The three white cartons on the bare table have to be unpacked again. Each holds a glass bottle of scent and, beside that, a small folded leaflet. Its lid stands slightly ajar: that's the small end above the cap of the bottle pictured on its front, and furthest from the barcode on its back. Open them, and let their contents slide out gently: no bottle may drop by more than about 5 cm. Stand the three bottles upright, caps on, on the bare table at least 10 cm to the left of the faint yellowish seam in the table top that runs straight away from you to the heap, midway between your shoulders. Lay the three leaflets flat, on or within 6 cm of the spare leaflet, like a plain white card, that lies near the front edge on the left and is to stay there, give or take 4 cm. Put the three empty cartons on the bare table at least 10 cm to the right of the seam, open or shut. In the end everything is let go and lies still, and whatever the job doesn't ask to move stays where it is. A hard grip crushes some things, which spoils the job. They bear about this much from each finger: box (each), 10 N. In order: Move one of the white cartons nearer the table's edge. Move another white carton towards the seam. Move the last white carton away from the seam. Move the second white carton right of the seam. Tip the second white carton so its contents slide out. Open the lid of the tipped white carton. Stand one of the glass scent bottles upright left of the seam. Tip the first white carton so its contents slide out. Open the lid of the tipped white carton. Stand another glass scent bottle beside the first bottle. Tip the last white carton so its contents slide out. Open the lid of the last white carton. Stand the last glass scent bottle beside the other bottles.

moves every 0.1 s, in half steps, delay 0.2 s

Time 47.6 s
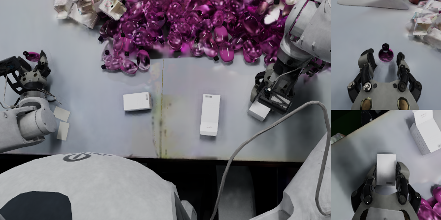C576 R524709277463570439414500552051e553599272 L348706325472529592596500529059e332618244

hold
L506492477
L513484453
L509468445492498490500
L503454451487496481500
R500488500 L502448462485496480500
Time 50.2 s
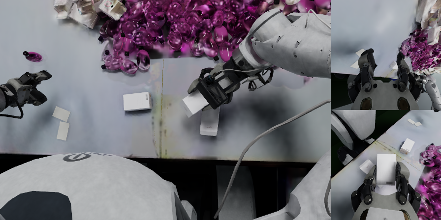C576 R478691279424545453443490582051e557601268 L373689296528589537555454570059e318585221

R429496497492516511500 L520490489479494471500
R430494495494516513500e496540492 L522490489479492471500
R430494495492516514500e494542491 L524490490477492469500
R431494498492516514500 L522490489477494469500
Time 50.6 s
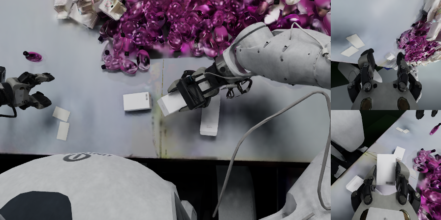C576 R464690279415537461455489589051e556607269 L378687293546585524540456580059e319586222

R431498498494516513500 L522490489479494471500
R431496498494516513500 L523492485479494471500
R430496495492516511500 L525496481476494471500
R430494495491516513500e482544490 L524498480475494470500
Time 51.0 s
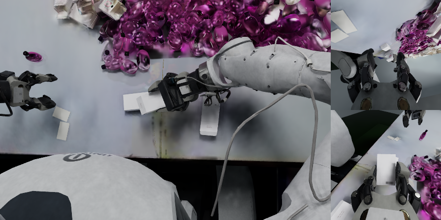C576 R452689280409527470466490594051e554613268 L383685291562577515528461588059e319587224

R430494495492516514500e479548488 L524496483475494470500
R431496498494516513500 L523496482476492471500
R431496498492516511500 L524494480476494471500
R431496498492516511500 L522496479475494470500
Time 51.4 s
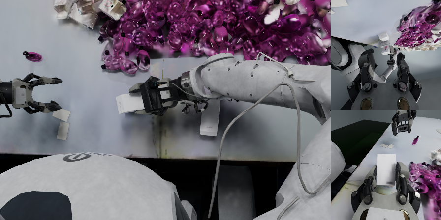C576 R436687280403516482480492598051e549622267 L389682287579561505515473595059e320591228

R459498496495508507500 L512500489485496482500e503524502
R466498496495508507500e485530487 L511504488488498486500e503524500
R461498504497512508500e482534485 L517494490487496481500
R456498496494510508500 L516498487485496482500
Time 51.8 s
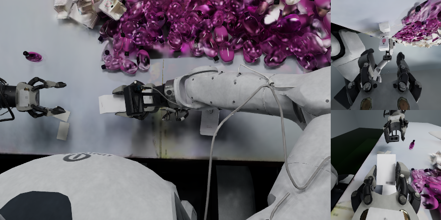C576 R424686280401509490490495599051e543629266 L393681284589546500508485599059e321596231

R475500497497506505500 L507500493492498490500
R481500499498504503500 L506500492493498493500
R479500502498506503500 L507498493491498491500
R477498501498506503500 L509500491492498490500
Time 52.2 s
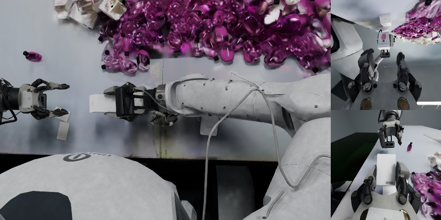C576 R418686280400504496496498600051e540634264 L396680283593537499504492600059e321599232

R484500498 L506500492494498491500
R486500500499504502500 L505500493495498494500
R487500501 L503500495495500494500
R487500498498502503500 L505500493495500494500
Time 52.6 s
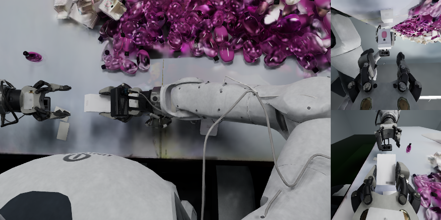C576 R414686280400502499499499600051e538636263 L398680281595531499502496600059e322601233

R487500501 L505502493495500497500
R490498500499504502500 L503500495495498497500
R494498501
hold
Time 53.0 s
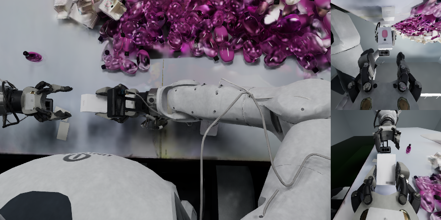C576 R412686280400500501501500600051e536637263 L398680281596527499502499600059e322602233

hold
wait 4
L523506499498504499500
L543514498496506499500
L547512499496504499500
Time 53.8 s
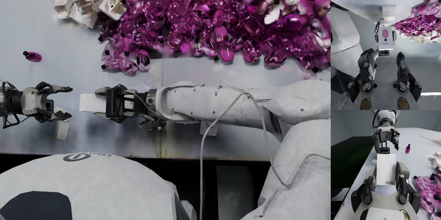C576 R411686280400500502502500600051e536637263 L399680280596526498501501600059e323603234

L543508498
L526504498500502500495
L508500499501502498495
L499500502500500500494
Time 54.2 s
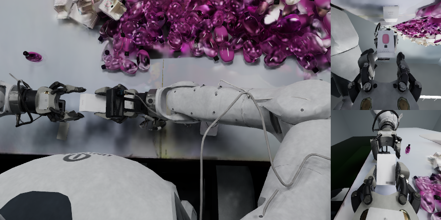C576 R411686280400500502502500600051e536637263 L407682280596526496503503600059e324606236

L499500502500500500494
L502500501500500500494
L500500500500500500494
hold
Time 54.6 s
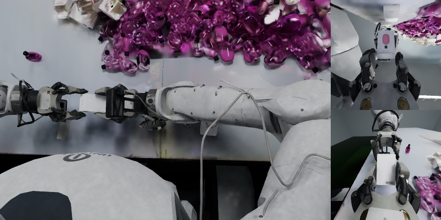C576 R411686280400500502502500600051e536637263 L408682280597526495504503600051e324606237

hold
hold
R504496501499500487500 L500494500501500516507
R509490501500498473500 L499490502501500530500
R509480504500498468500 L500482503503502534500
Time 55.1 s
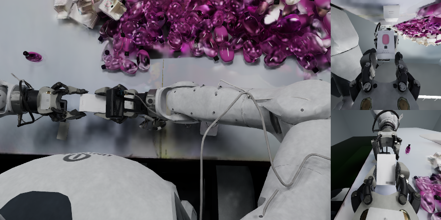C576 R411686280400503502502501600051e536636263 L408683280596528495504503600049e324605236

R509484501501498467500 L499484502503502537500
R507484500500498466500 L500486500503502537500
R507484500500498466500 L500486500503504537500
R506484502500498468500e507472515 L502486501502504538500
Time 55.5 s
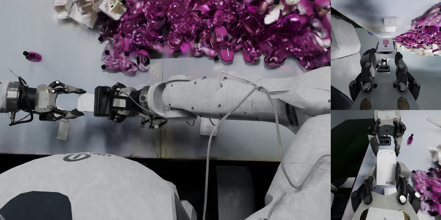C576 R413685280404527501502501600051e542629267 L407682280585553496503503600049e321598232

R506484502500498468500e500476514 L502486501504502539500
R504482501500498466500 L502486501505502538500
R503482502500498466500 L503488502503502537500
R502484504500498466500 L505488503503502537500
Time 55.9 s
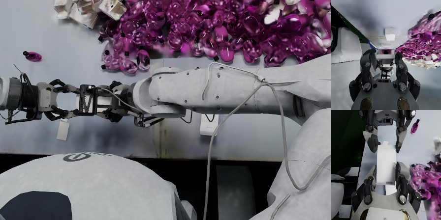C576 R415684279414551499501503600051e542622271 L406681280565576495503504600049e320594231

R502484504500498466500 L505488503505504538500
R500490503502498480500 L502492504504504522500
R502496504503500492500e493500503 L500496503503502507500
Re501508496
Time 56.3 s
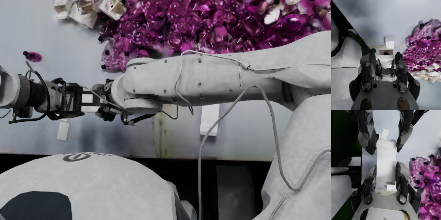C576 R416682280429571498501504600051e537616276 L405680280542590496504503600049e321594235

hold
hold
hold
hold
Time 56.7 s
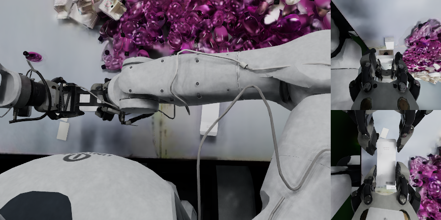C576 R416681280431572498501503600051e536616277 L405680280541591496504502600049e321594236

L500500500500500500520
L500500500500500500520
L499500502500500500513
hold
hold
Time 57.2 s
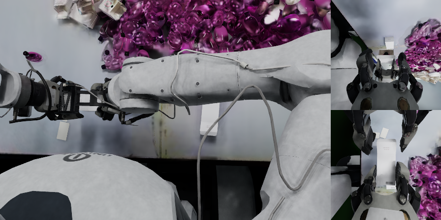C576 R416681280431572499501503600051e536616276 L405680280541591496504502600066e321594236

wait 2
L473496496
L449490493
R488514486 L435494491
R475528473501498498500 L439498489500498503500
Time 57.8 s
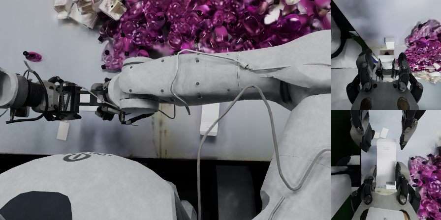C576 R416681280431572499501503600051e536617277 L402679280541591496505503600068e321593233

R469536461 L439508482501498506500
R469536461 L441516476503498507500
R470536462501498498500 L444520468500498507500
R470536462 L444520468498498506500
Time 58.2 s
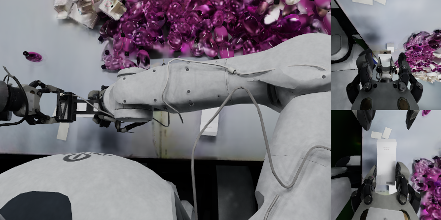C576 R411686275431573499501502600051e531620277 L390679277539592498504501600068e319587224

R470536462 L446520469499498504500
R470536462501498498500 L443520470500498507500
R469536464501498496500 L443520470500498507500
R469536464e460532487 L443520470
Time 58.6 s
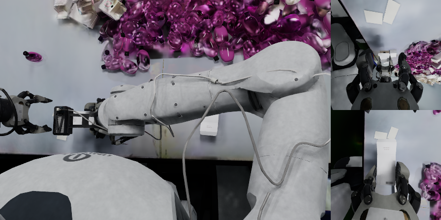C576 R405693268432573500500501600051e524625276 L379683272536593499503500600068e318582217

R471536472500498493500e456530486 L442520471499498504500
R473538476499498487500 L440520470500496507500
R472536488501498478500 L443518470500496507500
R473538493499500470500 L443520470500498507500e506470492
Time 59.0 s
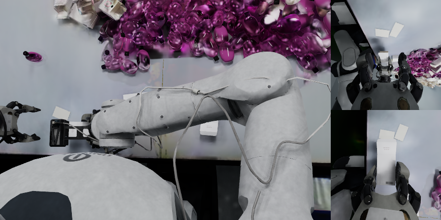C576 R400701262436576499499500600051e515630274 L368687266532595499503500600068e319577212

R477518498499500467500 L465512483e504478501
R484498498499500463500 L486504492
R485488504501500464500
R482486505501500464500e416486480
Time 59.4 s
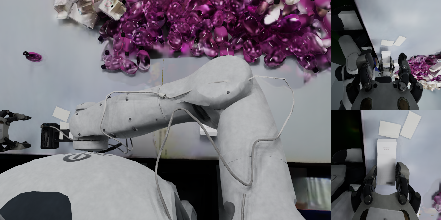C576 R396707261455589498499502600051e500629273 L359690262529596499502500600068e320573210

R488492504501500478500e451498483
R490494498
R513494499
R527486500
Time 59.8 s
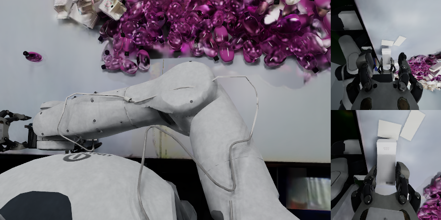C576 R394705261473596498499502600051e487626271 L359690262529596499502500600068e320573210

R530480502
R529478501
R530478499
R532480500e535500510
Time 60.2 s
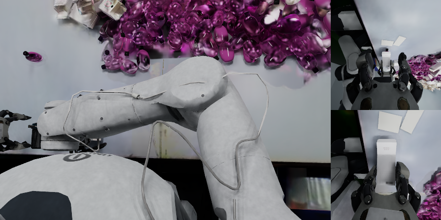C576 R399702261473596498500502600051e492626273 L359690262529596500502500600068e320573210

R530480502e535498510 L517506500
R529480501 L536510498
R543478501497486505500 L551512494
R558478504495476511500 L549514493
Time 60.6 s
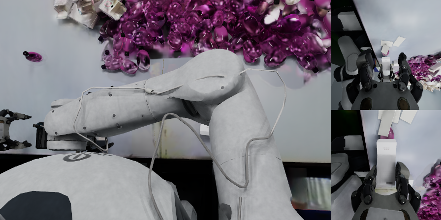C576 R404699261473596498500502600051e497625275 L359690262528596500501499600068e320573210

R561482511495476511500 L545512495
R551484507494480508500 L541510494
R540486506495484507500 L533508494
R521490505498492503500 L519506494
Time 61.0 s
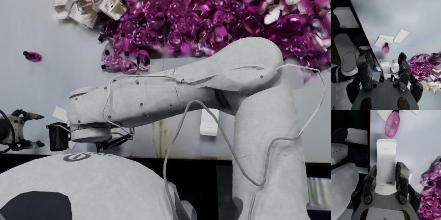C576 R416694261468594490484505598051e512622278 L369692262528596501501499600068e319577214

R517492504498494503500 L516504494
R519492501498490503500 L518506495
R522494503498492503500 L521506495
R516494502499494504500 L516504494
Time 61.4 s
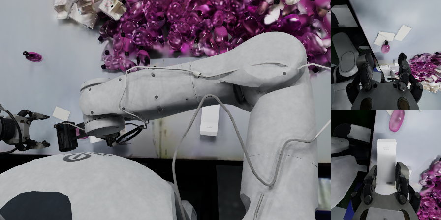C576 R421693262467593485476507597051e519620279 L372693262528596501501499600068e319579215

R513494502498494503500 L513504495
R512496501499494502500 L512504494
R510496502499496502500 L512504494
R509496501499496502500e516504494 L513502495
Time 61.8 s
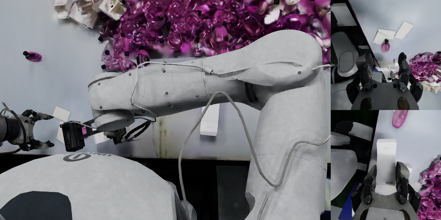C576 R424692262466592482471507595051e523619279 L374694262528596501501499600068e319580216

R509496501499496502500e513506495 L512502496
R506498499 L508502496
L505502496
L503502495
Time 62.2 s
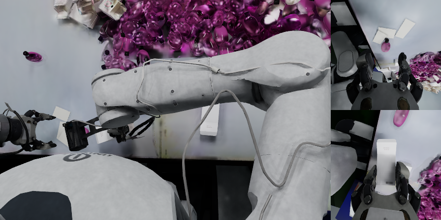C576 R426691262465592481468508594051e526619278 L376694262528596500501499600068e318581217

L503502495
L503500495
L504500498
hold
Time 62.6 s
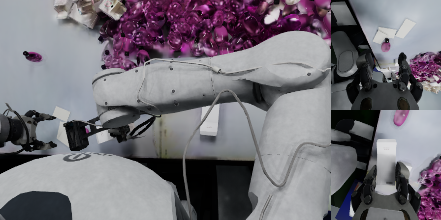C576 R426691262465592481468508594051e526619278 L376695262529596500501499600068e318581217

hold
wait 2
R527502504498492503500 L520516499500508500494
R554504506495482507500 L540532499500516500494
R570508515495482507500 L548540497500520497494
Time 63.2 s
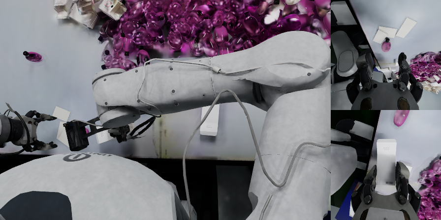C576 R427691262465591479466508594051e527619278 L377695262529596500503500600067e319583218

R570506512495482507500 L546542498500520500500
R570506512495482507500 L535550495500512500500
R568506511495482507500e556498473 L529554494
R570508512495482507500e551498472 L511546495497500500494
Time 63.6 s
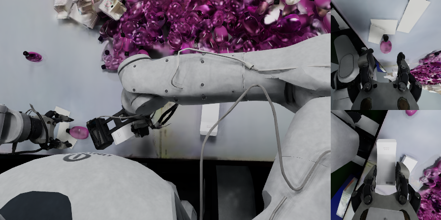C576 R440691264463588471452509587051e539617275 L386703262529596497515499599061e319592225

R565506512494482508500 L502536497497500500494
R566506514495482507500 L497520500500500500488
R566506514495482507500 L498506499500500500488
R567506513495482507500 L500500500500500500488
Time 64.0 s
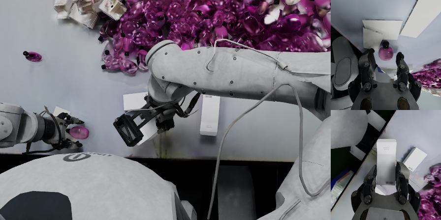C576 R454692265463585461438509578051e549615270 L389711261529596495516500599054e321599230

R567506513495484507500e508400527 L500500500502500501488
R577508520498480503500 L499500502502500501488
R578508521498480503500 L500500500500500500488
R575508516495480504500e500454507 L500488500500500500488
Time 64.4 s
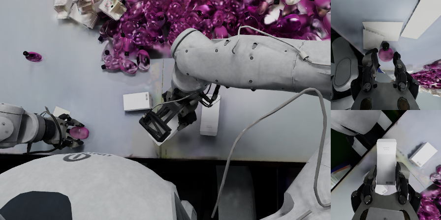C576 R464693266463580453429507570051e554606270 L388712261529596496516500599039e321599230

R573506515495480504500e499464504 L500476500500500500494
R572506516497482505500 L498462506508506506494
R568506514497482505500 L495454514515512513494
R568508514497482505500 L496460519518514515504
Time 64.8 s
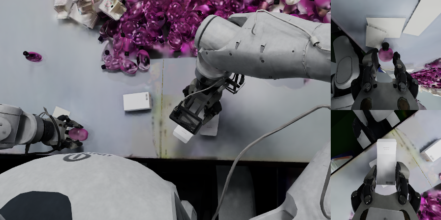C576 R481694268468577444417505555051e554596272 L388709260528596496517500599037e320597229

R568508514495480507500e478466517 L496468524518514515500
R568512514497482505500e475472519 L492480529517512514500
R570518515498482503500 L490488535517514514500
R562528512498486503500 L491492537518514515500
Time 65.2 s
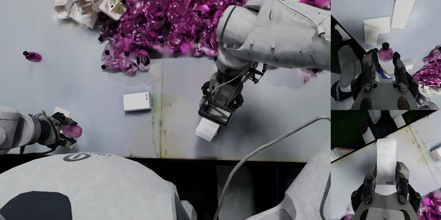C576 R494695270472572437410501543051e553592273 L387702263517598505527491596037e320595228

R556540510497492500500 L494492537518514515500
R545550505498496499500 L492494536517514514500
R537556504498496499500 L490494535517514514500
R519544501 L489496534516512516500
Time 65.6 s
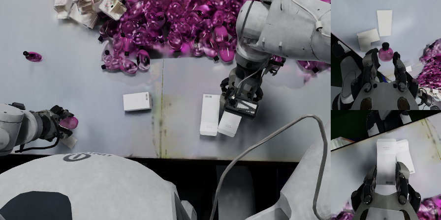C576 R505700272475571434406500535051e550593275 L384701270507599515536484592037e320596229

R507532500 L490496532516512516500
R501516498500500500516 L491494533517514514500
R500506500500500500516 L490496532516514516500
R499500502502500501510 L489496534516514516500
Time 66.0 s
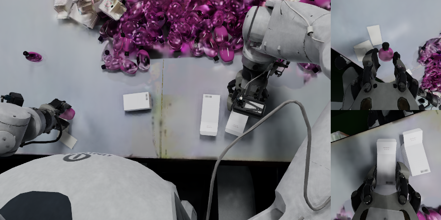C576 R510709273477570433406500533053e547599276 L381700278497596528548477585037e321599231

L489496534516514516500e504518501
R498470503 L488496531514510515500e504518501
R499440504 L492498526514510512500
R499442504 L494496523511508508500
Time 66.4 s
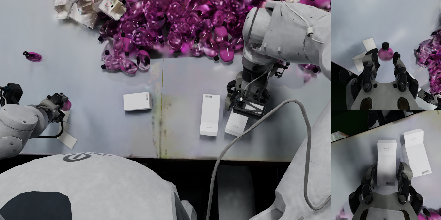C576 R509708272477570433406500533066e548599276 L378699284489592539559475576037e322602232

R485454504500506500500 L491498520512508511500
R470456504500514500500 L488496528516512516500
R450472509502522501500 L488498531516514516500
R436488511502528501500 L488498531516512516500
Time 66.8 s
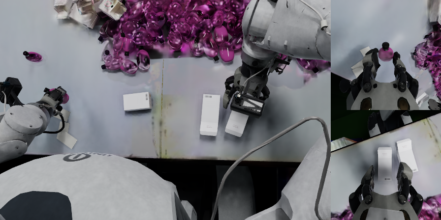C576 R508699273476570433406500535066e551592274 L377698289485587547565473570037e323604233

R431496508500528500500 L485498531516512516500
R432496506500528500500 L488498531516514516500
R432496506499528502500 L486498530515512518500
R432496506499528502500 L489496534516512516500
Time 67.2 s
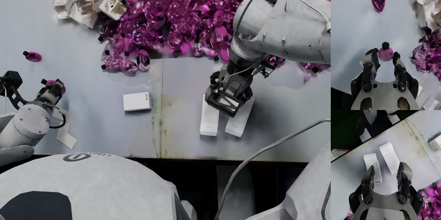C576 R494695275462571441416501554066e554592272 L374698297480577560576474559037e324606234

R432498506502530501500 L487494535517514514500
R431496505502530501500e494496505 L487496532516514516500
R432496503499528502500e485492511 L487496532516512516500
R435498506498526499500 L489496534516512516500
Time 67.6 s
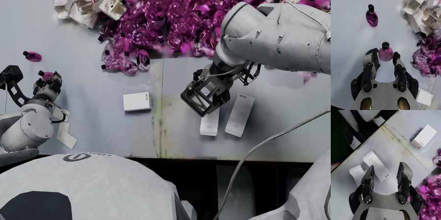C576 R482695277451571450428500570066e556595271 L372697302478569569584476549037e325608236

R435498506500528500500 L486494534517512517500
R432498503500528500500 L487494532517512517500
R432496503500528500500 L487496532516512516500e506502519
R432496503500526500500 L487496535516514516500e506500519
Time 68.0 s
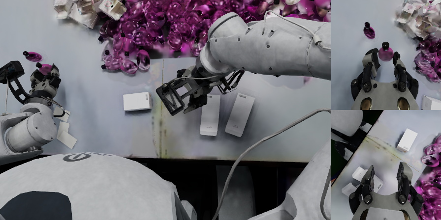C576 R466694280440571463448500585066e554595272 L369696310478556580591482537037e326610237

R432496503499526502500 L489496536518514515500
R430498502499528502500 L489502529517512514500
R436498501500526500500 L492510521514512515500
R448496498498520499500 L494512515512510511500
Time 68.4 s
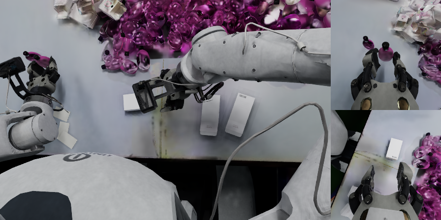C576 R452693282433571478468500595066e551598274 L366695316480544588596489527037e327611240

R457496499498516499500e492526501 L496512509510508510500
R477498498500508500500e500522497 L498508503505504506500
R478498497499508502500 L500510503505504503500
R480500503500510500500 L502510504505504503500
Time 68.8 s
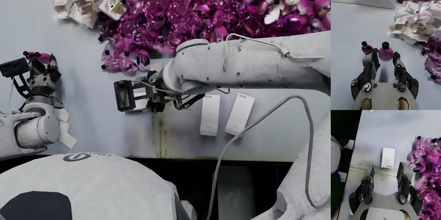C576 R443693283431571487481500598066e548601275 L365697319483535592598495520037e329614242

R477498498499508502500 L500514500505504503500
R482500497500506500500 L502510501505504503500
R487500498500506500500 L500508500
R487500498 L502506501503502502500
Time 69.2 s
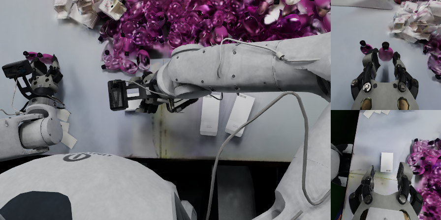C576 R438693284430571492488500599066e547604275 L365700319484532593598498517037e331616243

R487500501500504500500 L502506501
R487500501500506500500 L503508500503502502500
R490500500 L503504502
R495500497
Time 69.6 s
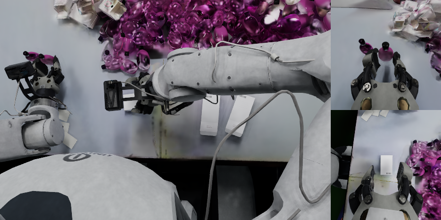C576 R436693284429570494491500600066e546605276 L365702319485531594599499516037e332618243

hold
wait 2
R493528500 L503506500503502500507
R486556500 L501512498
R491570496498500499495 L500518497
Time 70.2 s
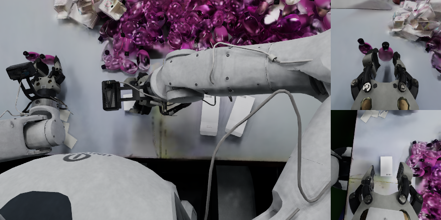C576 R434693284429570495493500600066e544606276 L365702320485529595599500516037e332619243

R496572495498500499495 L500518500
R500556497498500499495 L500512500500500500523
R501542496e492532490 L500504500500500500523
R501520498500500500494e500522493 L498500499500500500515
